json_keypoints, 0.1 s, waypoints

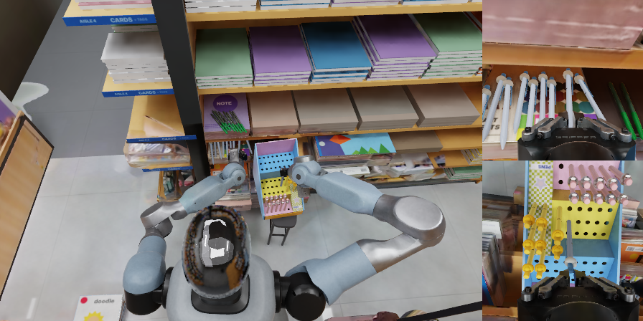R 532 -219 209, 55 13 -82, -23 97 -1, 9. L 730 -12 77, 83 -3 -55, 2 -100 9, 9. Camera -141 -49 1286, 55 2 -83, 4 -100 0
{"right": {"points": [465.7, -234.2, 307.5, 535.5, -233.1, 208.9, 528.9, -205.3, 208.6]}, "left": {"points": [630.2, -7.7, 143.4, 730.6, -26.3, 78.6, 730.1, 2.5, 76.0]}}

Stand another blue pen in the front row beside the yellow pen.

{"right": {"points": [464.6, -235.3, 306.6, 534.5, -229.0, 208.7, 529.9, -209.6, 208.8]}, "left": {"points": [632.5, -7.3, 148.6, 733.3, -20.8, 84.1, 732.9, -0.9, 82.4]}}
